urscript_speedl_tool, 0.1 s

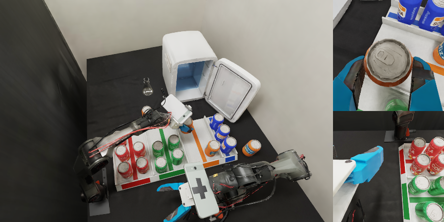R 2 704 59, -81 57 -15, -19 -2 98, 88. L 125 808 459, 52 76 39, 58 1 -81, 57. Camera 971, 1 83 56, 100 -2 0

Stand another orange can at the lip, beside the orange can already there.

speedl(in_tool([0.000, 0.000, 0.000, 0.00, 0.00, 0.00]), a=5) # right
rq_move(6) # right
speedl(in_tool([-0.006, 0.142, 0.016, -0.18, -0.05, 0.19]), a=5) # left
rq_move(176) # left
